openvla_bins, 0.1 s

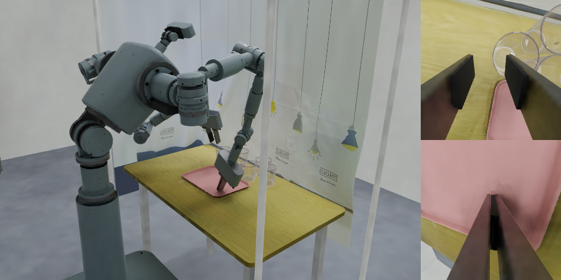R 47 222 1854, -26 73 64, 53 66 -53, 0. L 24 1 2135, 25 84 48, 72 17 -67, 39. Camera 865, 0 -94 -34

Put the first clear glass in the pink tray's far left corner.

128 129 128 128 128 128 0 128 128 128 128 128 128 107
